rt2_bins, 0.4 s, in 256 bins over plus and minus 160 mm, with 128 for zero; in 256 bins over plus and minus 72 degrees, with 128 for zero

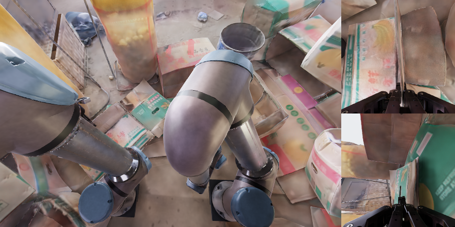R 375 -22 149, 71 64 -28, -19 -20 -96, 0. L 341 468 201, -16 -18 -97, 64 73 -24, 5. Camera 72 -2 938, 43 3 -90, 3 -100 -2

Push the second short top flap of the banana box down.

0 128 128 128 128 128 128 255 128 126 127 127 128 128 88
